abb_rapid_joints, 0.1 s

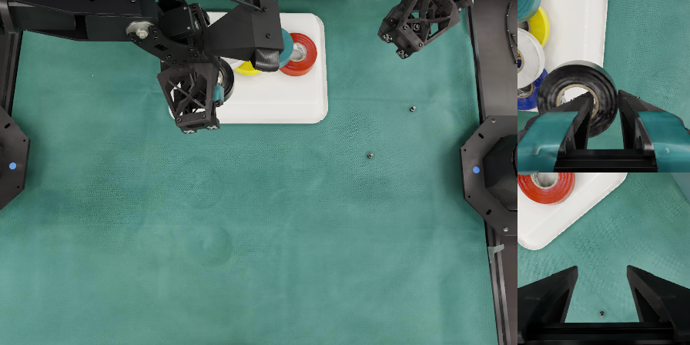R joints -37 -17 37 0 48 -1, 199 -211 169, 22 27 -94, 80 -60 1, 40. L joints 12 6 12 -1 58 6, 84 54 154, 3 -24 -97, -99 -12 0, 22. Camera -131 3 678, 19 -3 -98, 1 -100 3
T_ROB_R: MoveAbsJ [-37.2,-17.0,36.9,-0.4,48.4,-0.6], vmax, fine, tool0;
T_ROB_R: g_MoveTo 39.7;
T_ROB_L: MoveAbsJ [11.8,5.6,12.0,-1.4,58.3,5.5], vmax, fine, tool0;
T_ROB_L: g_MoveTo 21.9;

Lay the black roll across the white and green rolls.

T_ROB_R: MoveAbsJ [-39.3,-20.7,40.6,-0.4,49.2,-0.5], vmax, fine, tool0;
T_ROB_R: g_MoveTo 40.2;
T_ROB_L: MoveAbsJ [15.5,10.4,4.8,-1.3,60.1,4.9], vmax, fine, tool0;
T_ROB_L: g_MoveTo 7.1;
